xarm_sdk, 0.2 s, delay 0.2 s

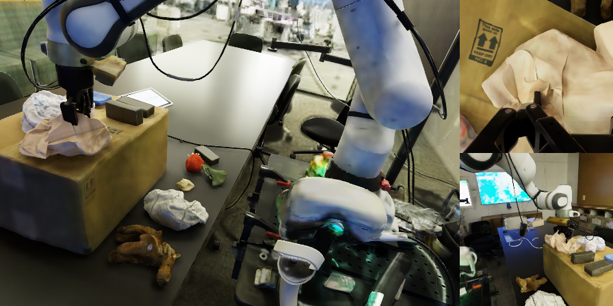R 674 134 313, 0 0 -100, -37 93 0, 54. Camera 177 666 688, 17 -84 -51, -94 -29 16
arm.set_servo_cartesian([673.8, 133.8, 313.1, -179.9, 0.1, -158.1])
arm.set_gripper_position(525)

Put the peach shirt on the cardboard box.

arm.set_servo_cartesian([673.3, 133.5, 367.1, -179.9, 0.0, -158.1])
arm.set_gripper_position(850)
